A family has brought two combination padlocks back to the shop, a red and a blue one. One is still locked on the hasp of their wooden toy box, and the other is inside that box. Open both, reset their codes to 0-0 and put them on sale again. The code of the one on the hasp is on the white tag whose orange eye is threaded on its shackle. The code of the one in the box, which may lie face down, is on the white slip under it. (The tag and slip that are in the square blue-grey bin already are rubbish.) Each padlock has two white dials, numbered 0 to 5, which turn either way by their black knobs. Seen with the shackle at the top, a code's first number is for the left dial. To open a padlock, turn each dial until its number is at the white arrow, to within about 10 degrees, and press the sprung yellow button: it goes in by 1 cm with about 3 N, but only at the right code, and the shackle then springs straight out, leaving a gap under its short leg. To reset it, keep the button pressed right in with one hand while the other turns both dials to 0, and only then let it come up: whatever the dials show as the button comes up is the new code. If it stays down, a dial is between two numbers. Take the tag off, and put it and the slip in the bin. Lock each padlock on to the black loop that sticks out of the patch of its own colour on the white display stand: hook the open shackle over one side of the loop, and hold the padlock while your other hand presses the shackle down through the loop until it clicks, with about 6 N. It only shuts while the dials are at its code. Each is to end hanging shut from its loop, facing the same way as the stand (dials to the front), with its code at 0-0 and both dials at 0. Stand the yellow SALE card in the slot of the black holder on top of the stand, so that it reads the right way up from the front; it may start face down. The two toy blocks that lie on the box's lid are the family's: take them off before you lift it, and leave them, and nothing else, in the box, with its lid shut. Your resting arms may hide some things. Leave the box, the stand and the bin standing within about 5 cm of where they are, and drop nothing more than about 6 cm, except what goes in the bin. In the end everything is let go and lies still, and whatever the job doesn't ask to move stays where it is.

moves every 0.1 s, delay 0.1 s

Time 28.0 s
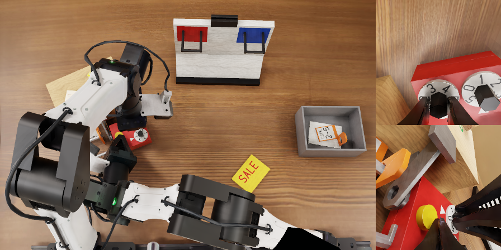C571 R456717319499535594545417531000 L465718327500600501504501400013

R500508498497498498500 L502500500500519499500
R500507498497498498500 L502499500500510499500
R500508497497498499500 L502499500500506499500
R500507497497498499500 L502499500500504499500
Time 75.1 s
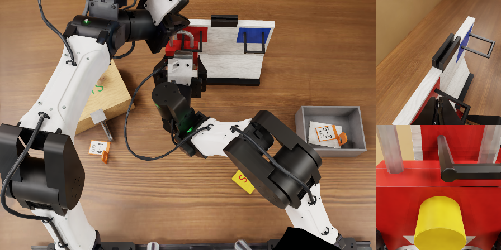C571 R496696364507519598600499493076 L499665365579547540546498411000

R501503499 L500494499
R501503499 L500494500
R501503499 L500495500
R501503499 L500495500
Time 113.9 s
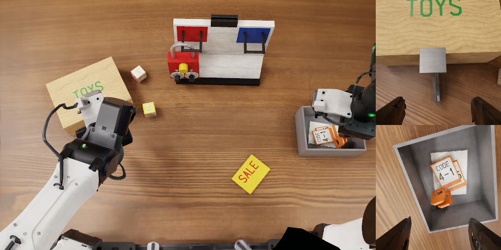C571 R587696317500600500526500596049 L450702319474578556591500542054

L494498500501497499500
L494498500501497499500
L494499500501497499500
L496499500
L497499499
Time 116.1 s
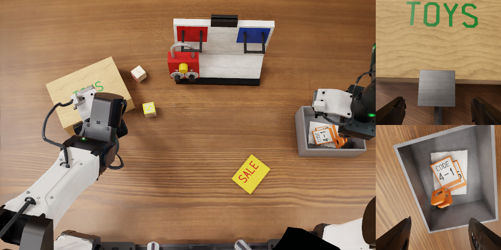C571 R587696317500600500526500596049 L445711326472577557588496547054

L500510502497502502500
L500508500497502502500
L501505500498502501500
L501504500
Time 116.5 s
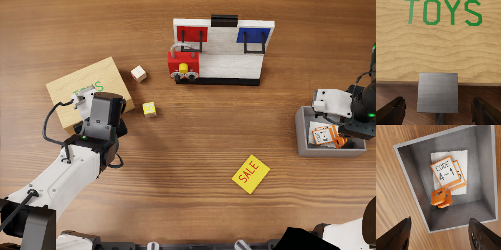C571 R587696317500600500526500596049 L444712327472578557588497547054

L501504500
L500504500498502502500
L500504500
L500502500
hold
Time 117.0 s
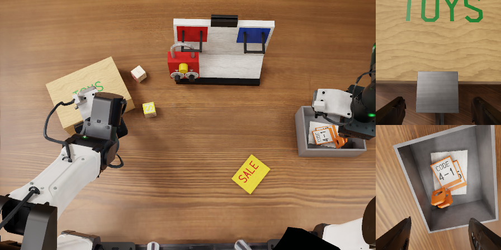C571 R587696317500600500526500596049 L444713327473578556589499545054

hold
hold
L500499501501500500476
L500499501501500500476
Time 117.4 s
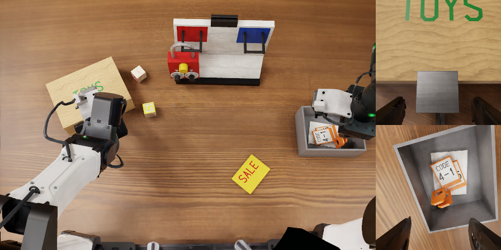C571 R587696317500600500526500596049 L444713327472578556589499545038

L500500500500500500488
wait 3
L502491504502500499507
L503481508504500498500
L502474508503500498500
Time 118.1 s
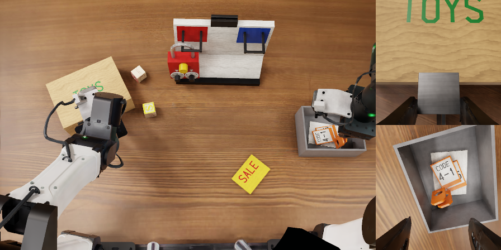C571 R587696317500600500526500596049 L444713327472578556589499545034

L502467508502500497500
L500457510502500497500
L499450512503500497500
L497449516503500498500
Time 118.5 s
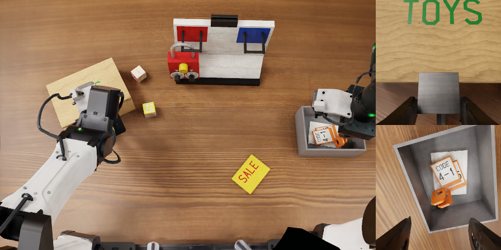C571 R587696317500600500526500596049 L444707326474583550589500545034

L495449520502500498500
L492448524502500498500
L490448527502500498500
L489450531502500498500
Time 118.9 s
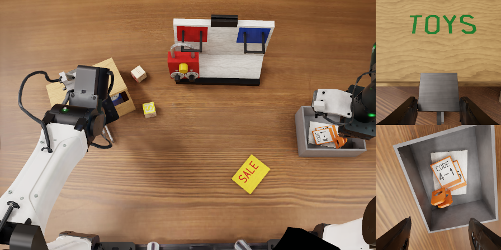C571 R587696317500600500526500596049 L443696329478587544589500545034

L487450534503500499500
L484451539504500500500
L483453542505500500500
L481458543504500500500
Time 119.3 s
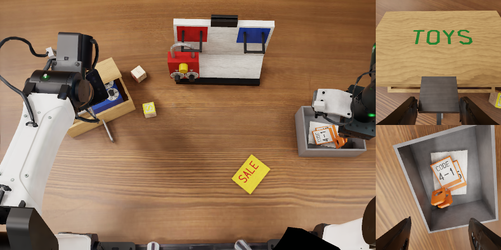C571 R587696317500600500526500596049 L439685336480590539589500545034

L481463543503500500500
L481469543502500499500
L481473544502500499500
L480479544501500499500
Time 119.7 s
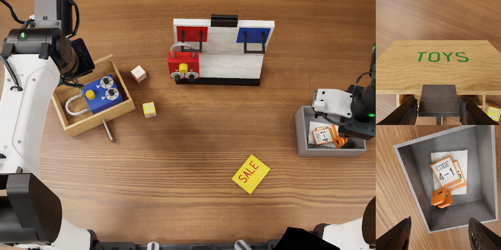C571 R587696317500600500526500596049 L434677348482592536589500545034

L481484543500500499500
L487489531
L488493528502500499500
L489496525500500498500
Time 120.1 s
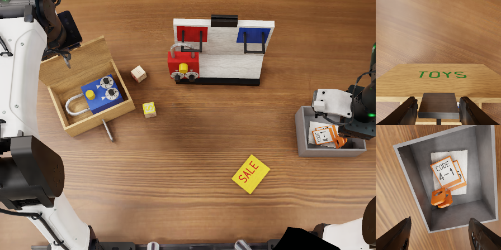C571 R587696317500600500526500596049 L428674358483593533589500545034

L489497526
L490499524501500499500
L492500519500500499500
L493501517
